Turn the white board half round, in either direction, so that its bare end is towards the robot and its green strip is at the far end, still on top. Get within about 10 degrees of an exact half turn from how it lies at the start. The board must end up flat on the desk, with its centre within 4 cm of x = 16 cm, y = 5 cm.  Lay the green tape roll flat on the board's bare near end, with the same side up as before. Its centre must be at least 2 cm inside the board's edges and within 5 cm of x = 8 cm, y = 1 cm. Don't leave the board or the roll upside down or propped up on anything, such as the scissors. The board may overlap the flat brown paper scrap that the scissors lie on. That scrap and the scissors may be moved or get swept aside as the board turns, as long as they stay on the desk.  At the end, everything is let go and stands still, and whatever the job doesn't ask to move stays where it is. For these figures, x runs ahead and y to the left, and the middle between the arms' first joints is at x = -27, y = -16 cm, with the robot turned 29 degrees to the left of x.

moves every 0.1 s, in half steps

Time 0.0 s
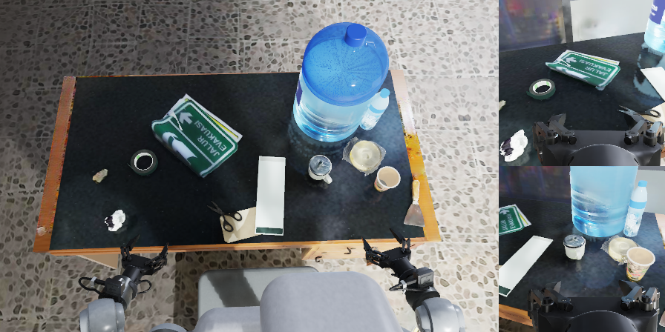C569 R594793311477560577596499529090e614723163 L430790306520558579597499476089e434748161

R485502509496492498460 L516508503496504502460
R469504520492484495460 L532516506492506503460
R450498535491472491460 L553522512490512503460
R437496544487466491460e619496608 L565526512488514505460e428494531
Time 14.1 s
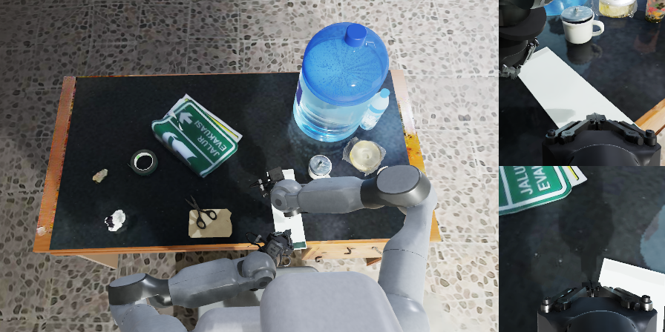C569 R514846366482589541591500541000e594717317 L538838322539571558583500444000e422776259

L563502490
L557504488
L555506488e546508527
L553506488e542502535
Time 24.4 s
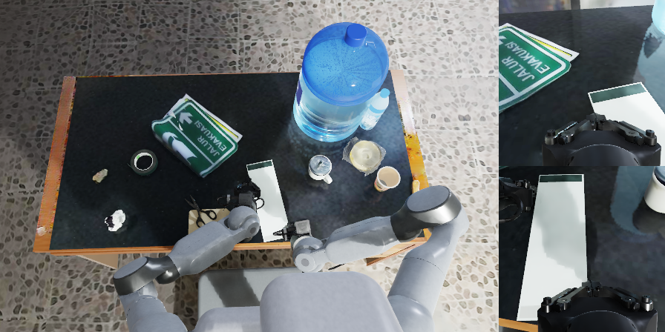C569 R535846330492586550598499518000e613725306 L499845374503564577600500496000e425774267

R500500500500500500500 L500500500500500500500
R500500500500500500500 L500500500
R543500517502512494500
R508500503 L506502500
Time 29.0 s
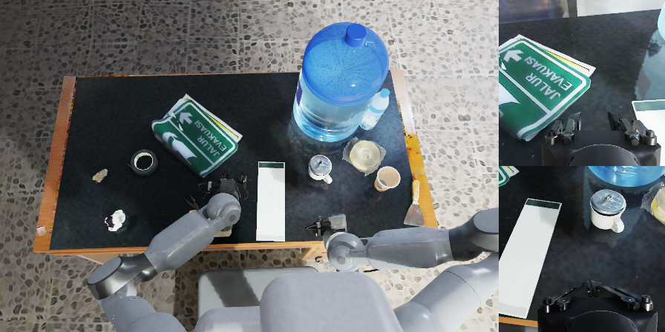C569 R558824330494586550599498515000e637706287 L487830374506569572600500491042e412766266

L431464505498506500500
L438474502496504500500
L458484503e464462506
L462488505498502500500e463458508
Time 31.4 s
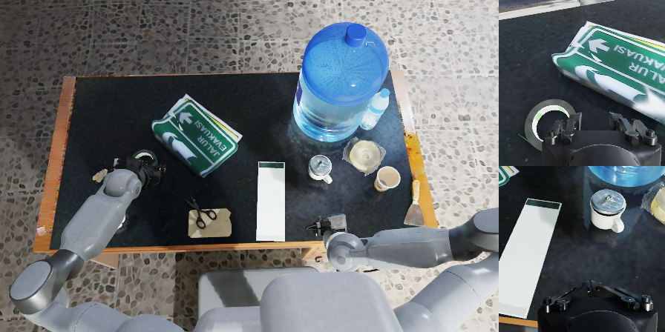C569 R558824330494586550599498515000e637706287 L420827381514578560598499478042e384733259

L467516508e501486516
L473510508
L480510505
L484508505
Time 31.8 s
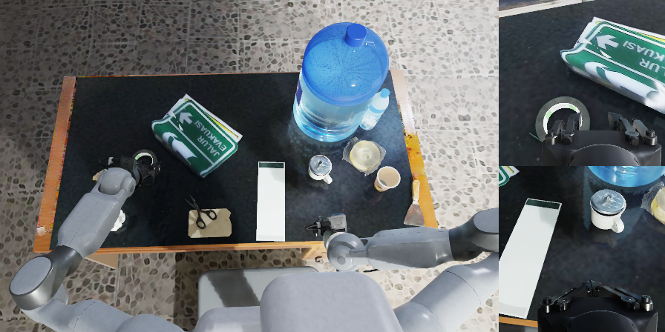C569 R558824330494586550599498515000e637706287 L414830382514579559597500478042e384731261

L488506503
L490506503
L488506503498502500500
L488506503e501488512
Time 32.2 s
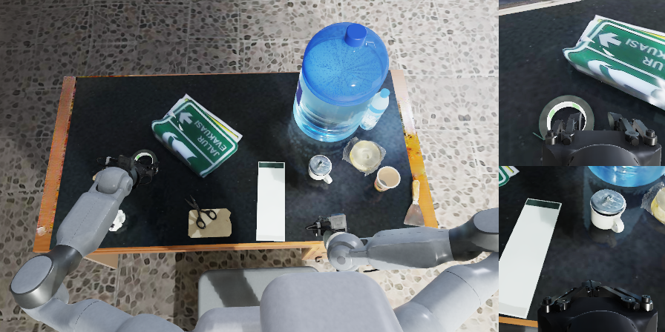C569 R558824330494586550599498515000e637706287 L413831383515579559597499477042e384732262

L488504505e499486512
L494504502
hold
hold
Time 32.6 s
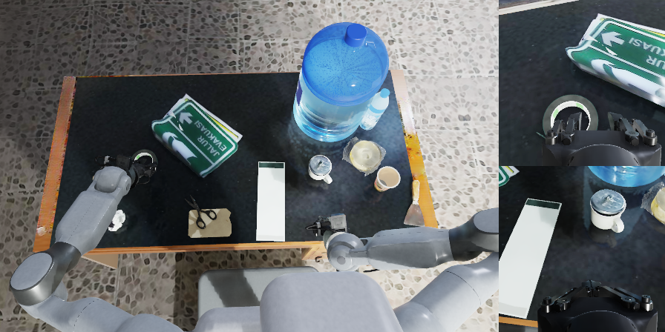C569 R558824330494586550599498515000e637706287 L411831383514580559597500477042e384730263

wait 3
L500514504
L501530508
L499544508502498500500
L498550504
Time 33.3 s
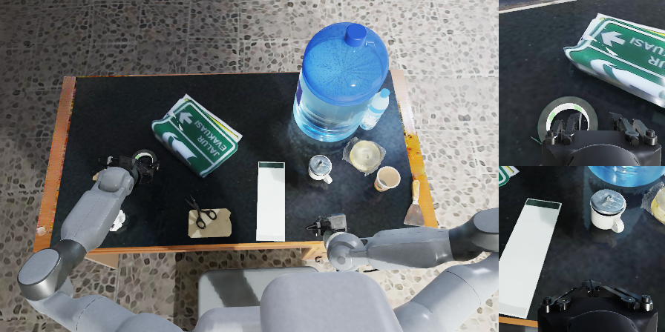C569 R558824330494586550599498515000e637706287 L412837386515579560597499477042e386733266

L496548502
L498542506
L496526502498500502460
L496512496498500502460
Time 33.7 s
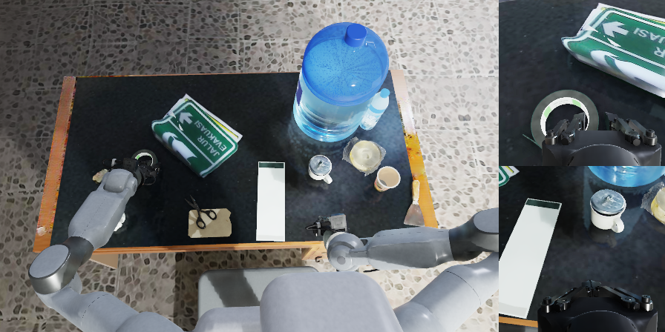C569 R558824330494586550599498515000e637706287 L412843387514579560597499477024e389736268

L496504498500500502469
L498502498500500500484
L498502498500500500484
L498502498500500500484
L496488498
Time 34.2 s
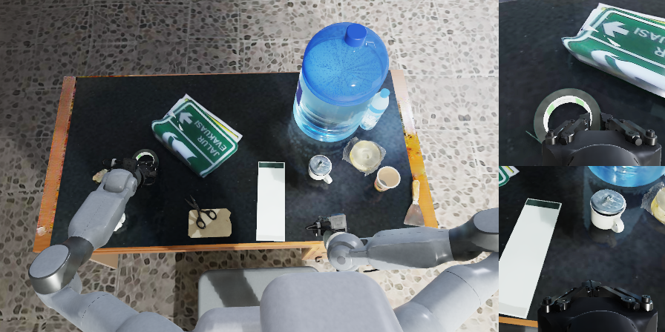C569 R558824330494586550599498515000e637706287 L412843386514579560597500477016e389735268

L498476498
L503450488
L511432481
L511454489
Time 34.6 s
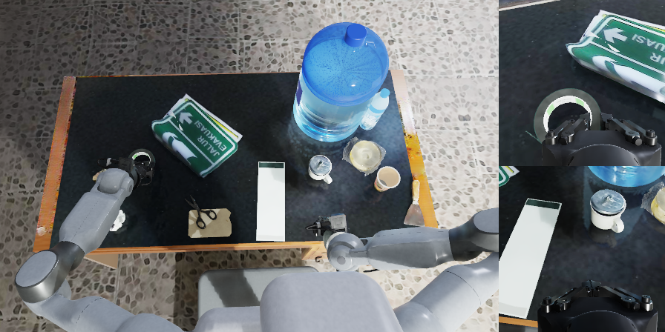C569 R558824330494586550599498515000e637706287 L411835384513579559598500478016e385732264

L512484499
L506500498
hold
hold
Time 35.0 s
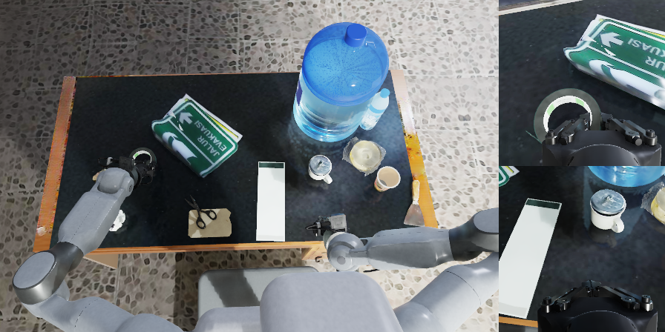C569 R558824330494586550599498515000e637706287 L413833384514579560597500478016e385731263

hold
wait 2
L525498486
L550494473
L570492467
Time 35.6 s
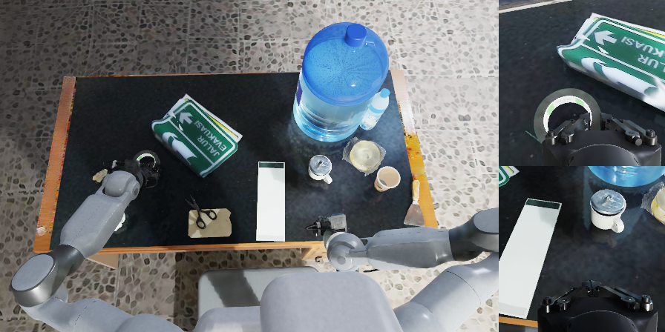C569 R558824330494586550599498515000e637706287 L418832380513579560598500478016e384731262

L573492465
L571492465
L550494477
L550492477
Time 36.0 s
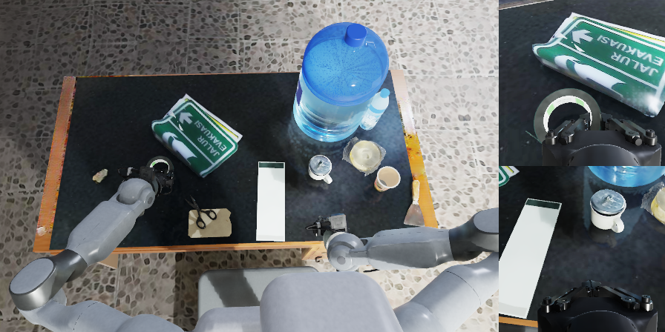C569 R558824330494586550599498515000e637706287 L430831374514579560598500478016e383731260

L554492472
L573492465
L550494477
L550494479
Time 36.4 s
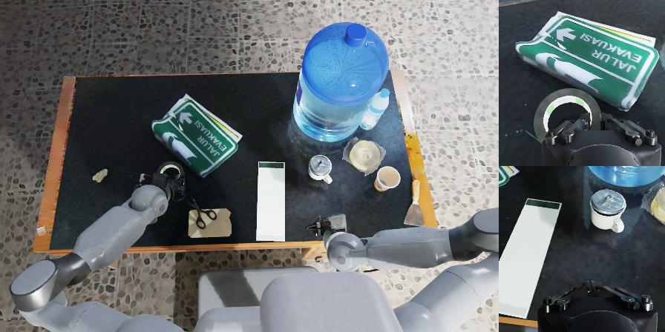C569 R558824330494586550599498515000e637706287 L440830369513579560598500478016e384732259

L556494474
L574494467
L554496478
L550498479
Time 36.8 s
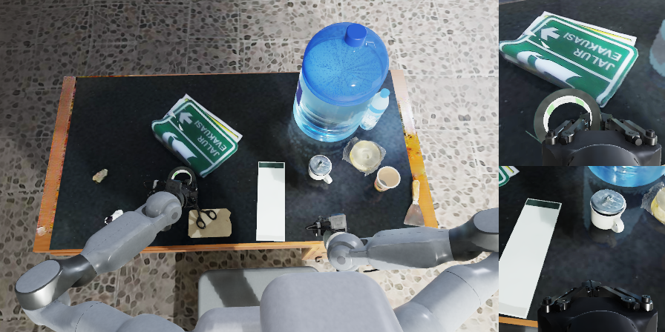C569 R558824330494586550599498515000e637706287 L451830364513579560598500478016e385735260

L556498474
L574498467
L552498477
L550500477
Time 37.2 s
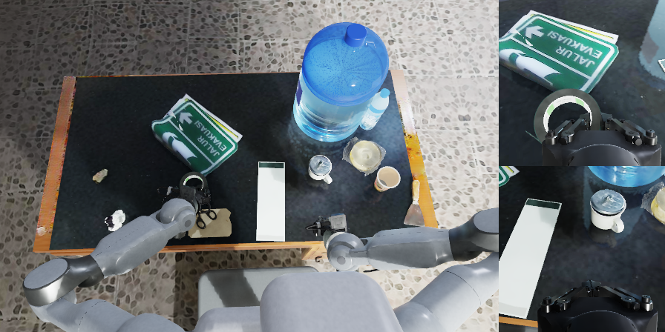C569 R558824330494586550599498515000e637706287 L461829359513579560598500478016e387738262

L556500474
L574500467
L550502477
L548502477
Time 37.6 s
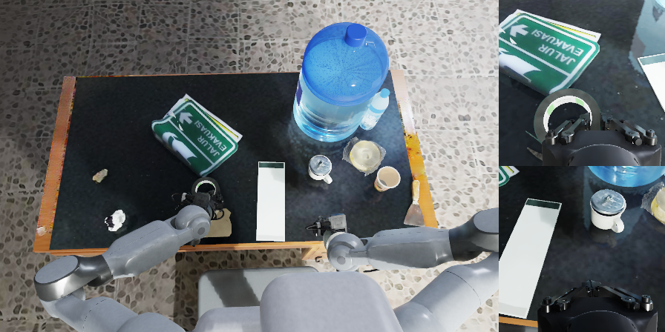C569 R558824330494586550599498515000e637706287 L472829354513579560598500478016e390742264

L556502474
L576504467
L550502477
L546504479
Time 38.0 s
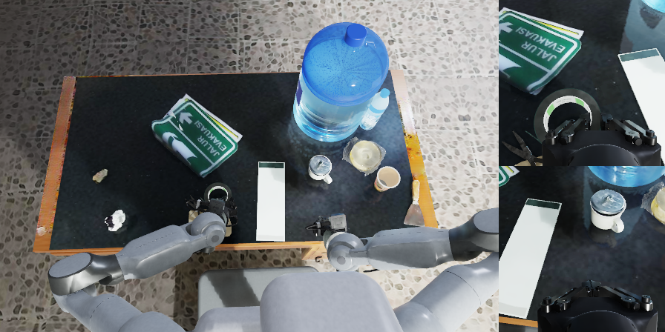C569 R558824330494586550599498515000e637706287 L483830349514579560597500478016e395748267

L556504476
L574506467
L548504477
L545504481
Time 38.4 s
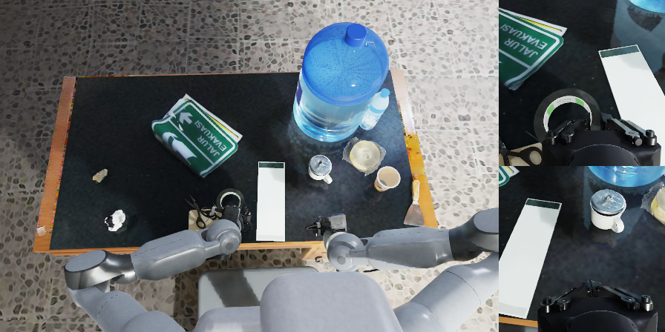C569 R558824330494586550599498515000e637706287 L494831344514579560597500478016e401753270

L556504478
L572508469
L544506479
L543506483e534532498
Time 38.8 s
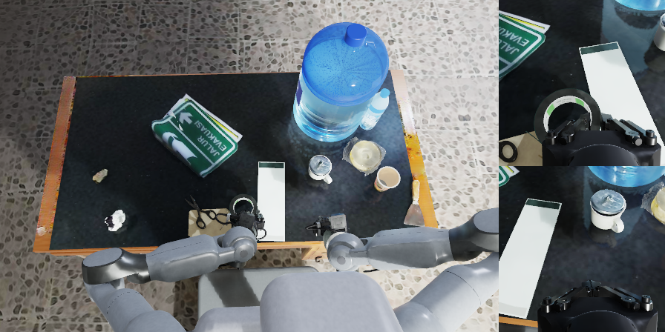C569 R558824330494586550599498515000e637706287 L505832339514579560597500477016e409759273

L554506480e546542499
L570508471
L541506483
L541508483
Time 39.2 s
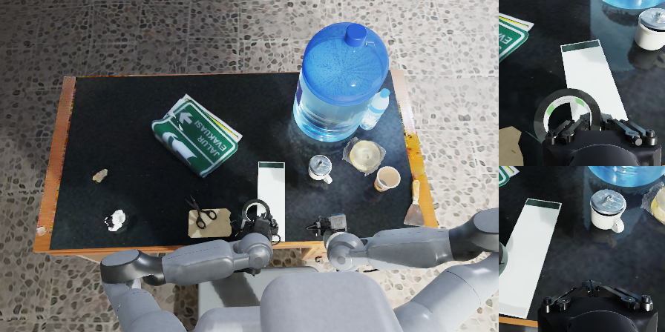C569 R558824330494586550599498515000e637706287 L516832335514579560597500477016e418766273

L550510479
L560512474
L543512481e543532487
L525520490e529528480
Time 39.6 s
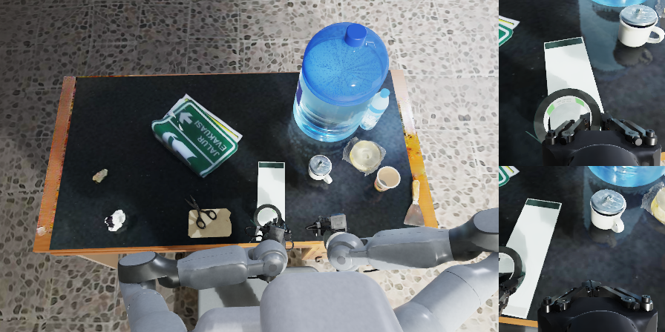C569 R558824330494586550599498515000e637706287 L526834330515579560597499477016e426771273

L515528493
L508528499
L508522499
L506516498
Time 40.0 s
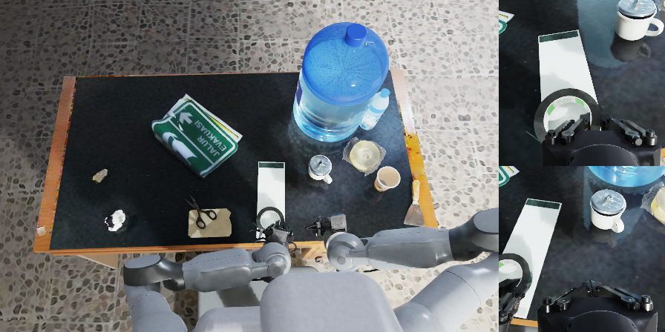C569 R558824330494586550599498515000e637706287 L528839329514579560597500477016e429774271

L502514498
L500514500e505510486
L500516500e505510484
L500514502
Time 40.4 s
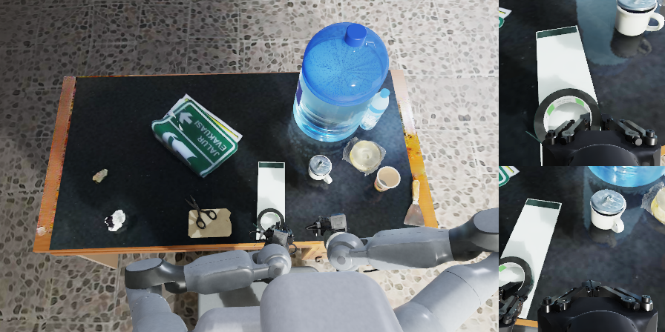C569 R558824330494586550599498515000e637706287 L528841329514579560597500477016e430775269

L500512504
L500508502
L500504500
hold
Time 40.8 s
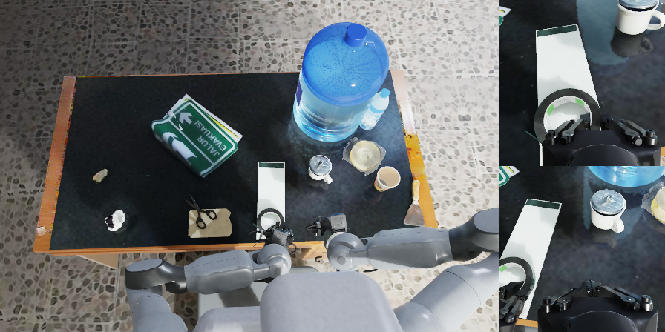C569 R558824330494586550599498515000e637706287 L528842329514579560597500477016e430775269

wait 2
L500502502500500500523
L500502500500500500523
L500502500500500500518
L500500500500500500505
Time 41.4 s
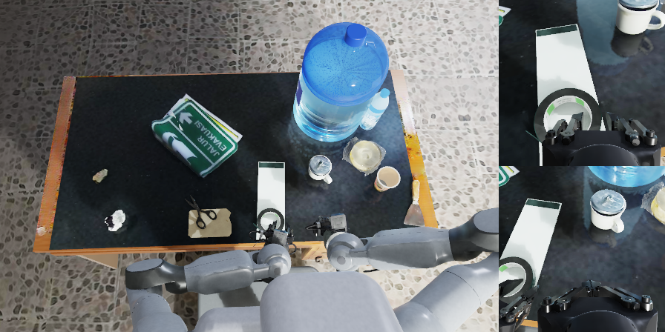C569 R558824330494586550599498515000e637706287 L528843329514579560597500478036e430775269

hold
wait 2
L498486498
L498472494
L499454490
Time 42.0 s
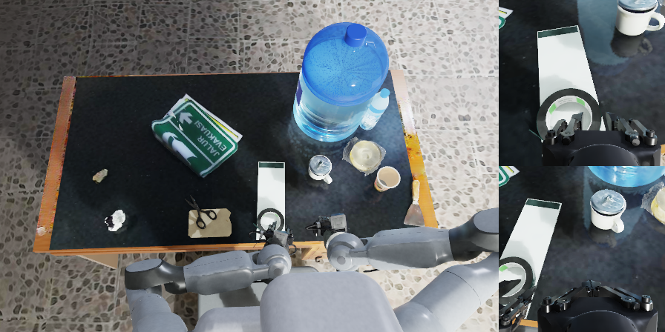C569 R558824330494586550599498515000e637706287 L528840328514579559597500478036e429775268

L495444488
L473436486
L451434483e451488477
L439432484e440480474
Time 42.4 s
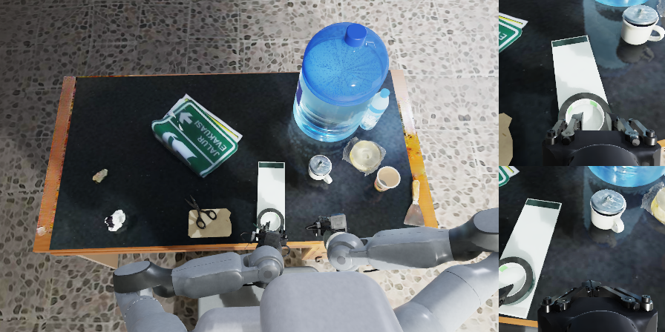C569 R558824330494586550599498515000e637706287 L520828325513579560597500478036e422772266

L439434478
L437434480
L437434480
L465458488
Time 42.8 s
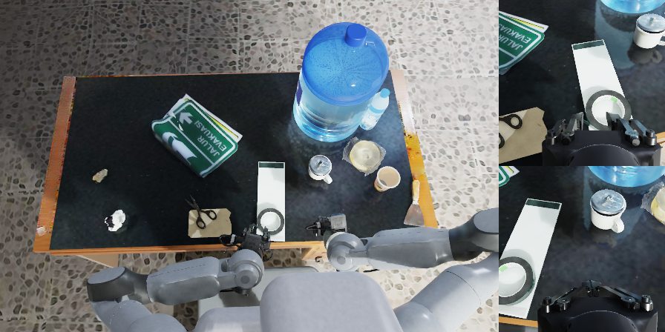C569 R558824330494586550599498515000e637706287 L508818321513580559598500478036e410767262

L492482497
L502496500
hold
hold
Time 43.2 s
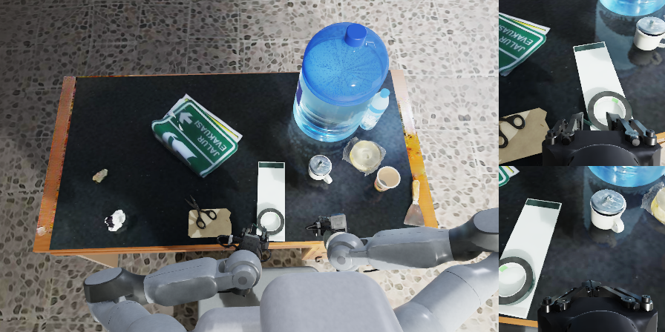C569 R558824330494586550599498515000e637706287 L507816320514579560597500478036e409766261

hold
hold
hold
hold
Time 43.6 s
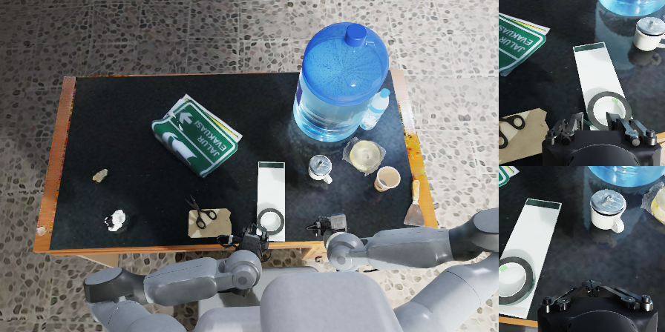C569 R558824330494586550599498515000e637706287 L507816321514579560597500478036e409766261

hold
hold
hold
hold
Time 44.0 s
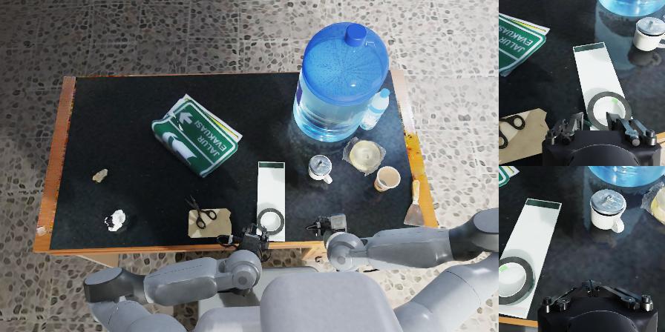C569 R558824330494586550599498515000e637706287 L507816321514579560597500478036e409766261

done
